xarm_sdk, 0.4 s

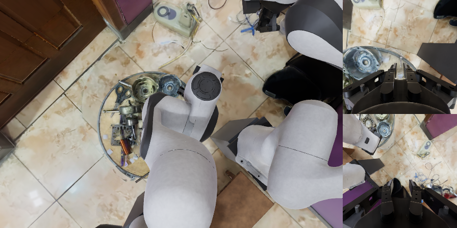R 315 -396 337, 0 0 -100, 83 -56 0, 40. L 262 -176 52, 0 0 -100, -92 -40 0, 17. Camera 237 -54 982, 4 -3 -100, -64 -77 0
right.set_servo_cartesian([314.7, -396.1, 337.4, 179.9, 0.1, 55.8])
right.set_gripper_position(397)
left.set_servo_cartesian([261.7, -176.1, 52.0, -180.0, -0.1, -66.6])
left.set_gripper_position(168)

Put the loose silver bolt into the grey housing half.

right.set_servo_cartesian([314.7, -396.0, 337.3, 179.9, 0.1, 55.8])
right.set_gripper_position(396)
left.set_servo_cartesian([260.0, -176.9, 35.9, -180.1, -0.2, -66.5])
left.set_gripper_position(167)
